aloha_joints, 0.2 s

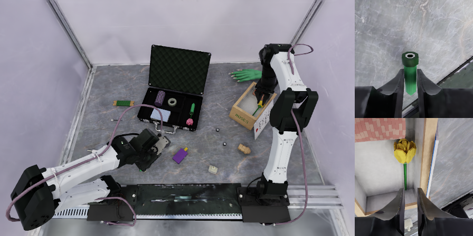R joints -3 130 125 -89 14 37, 394 -348 124, -7 -25 -97, -63 -74 23, 16. L joints -48 62 34 -42 0 1, 126 167 47, 21 -24 -95, -75 -66 0, 16. Camera -112 15 859, 49 3 -87, 1 -100 -3
[-0.834, 1.087, 0.586, -0.741, 0.000, 0.019, 0.17, -0.055, 2.272, 2.189, -1.550, 0.253, 0.649, 0.18]

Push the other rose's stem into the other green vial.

[-0.834, 1.087, 0.586, -0.741, 0.000, 0.019, 0.00, -0.056, 2.268, 2.085, -1.484, 0.246, 0.656, 0.19]
